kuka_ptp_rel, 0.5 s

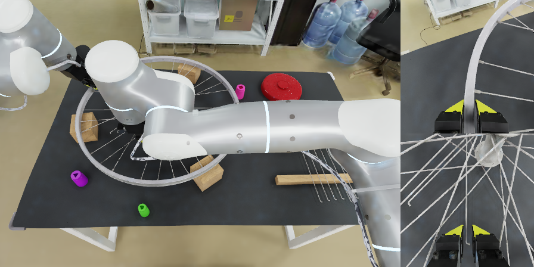R joints 13 -83 33 84 -81 10 89, 564 166 71, 14 -1 -99, -2 -100 0, 12. L joints 3 -45 15 73 31 50 22, 797 388 84, 32 -13 -94, -39 -92 0, 14. Camera 150 15 722, 56 -4 -83, -1 -100 4

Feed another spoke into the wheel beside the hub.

R: PTP_REL {A1 0.77, A2 0.79, A3 0.94, A4 -0.12, A5 0.98, A6 -1.21, A7 -0.25}
R: GRIP(11.0)
L: GRIP(0.0)
